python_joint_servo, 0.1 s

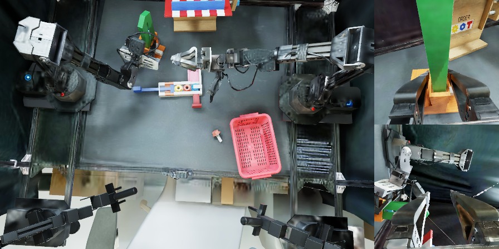R joints -10 -3 38 -25 -37 -79, 28 36 278, -10 99 -2, -17 0 99, 35. L joints -4 13 51 -86 -69 29, 180 152 92, 91 -30 -30, -31 -95 -1, 28. Camera -311 -21 1048, 18 1 -98, 6 -100 0
right.servo_j([-0.170, -0.046, 0.660, -0.437, -0.654, -1.380])
right.gripper.move(0.035)
left.servo_j([-0.076, 0.221, 0.892, -1.504, -1.211, 0.502])
left.gripper.move(0.028)

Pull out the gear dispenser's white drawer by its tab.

right.servo_j([-0.168, -0.052, 0.684, -0.282, -0.601, -1.204])
right.gripper.move(0.033)
left.servo_j([-0.072, 0.222, 0.891, -1.506, -1.197, 0.512])
left.gripper.move(0.015)
